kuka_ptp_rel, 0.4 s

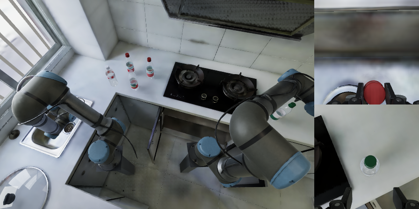R joints -149 -88 -102 -60 96 -14, 192 -838 323, 26 -26 -93, -71 -71 0, 60. L joints -26 -128 -125 3 93 -5, 357 762 -70, 13 35 -93, 94 -35 0, 32. Camera -192 -27 1075, 49 0 -87, -4 -100 -2

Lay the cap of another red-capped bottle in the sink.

R: GRIP(59.6)
L: PTP_REL {A1 0.22, A2 -4.66, A3 2.52, A4 2.15, A5 -0.08, A6 0.21}
L: GRIP(4.6)
